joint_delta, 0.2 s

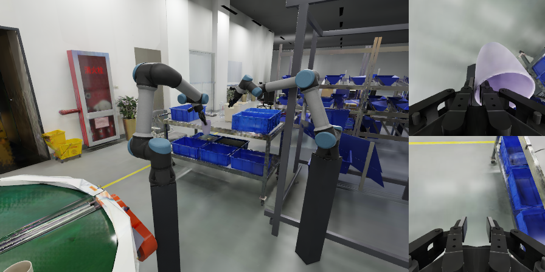R joints -148 -65 78 -137 -91 -4, 599 -80 375, 48 28 -83, 56 -82 5, 30. L joints -226 -77 102 -124 -113 -112, 437 208 271, -18 -38 -91, 91 -42 0, 7. Camera -1053 665 646, 91 -27 -30, -29 -96 0

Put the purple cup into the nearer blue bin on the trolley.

R562583394556538445500 L500500500500500500493
